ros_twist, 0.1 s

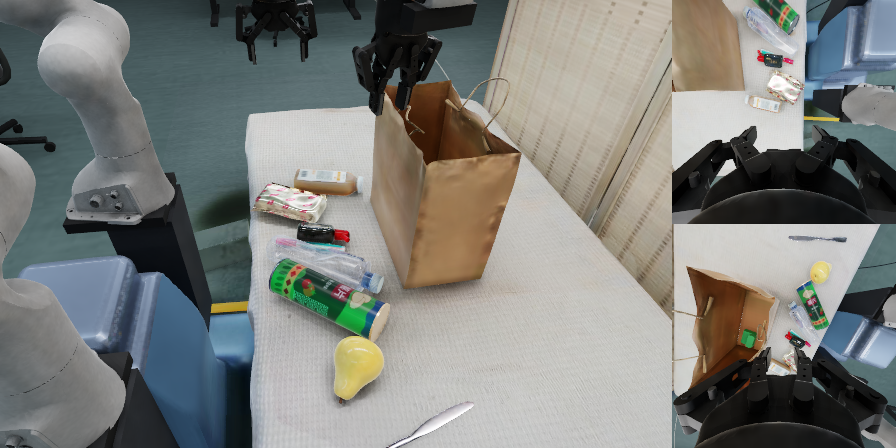R 491 6 340, -6 6 -100, -93 -36 3, 36. L 332 255 315, 0 -1 -100, -100 -3 0, 85. Camera 330 -603 636, 10 75 -65, 99 -13 0

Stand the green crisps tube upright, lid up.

right_twist: {linear: {x: -0.089, y: -0.163, z: -0.128}, angular: {x: 0.19, y: 0.06, z: 0.48}}
right_gripper: {position: 0.036}
left_twist: {linear: {x: 0.000, y: 0.000, z: 0.000}, angular: {x: 0.00, y: 0.00, z: 0.00}}
left_gripper: {position: 0.085}
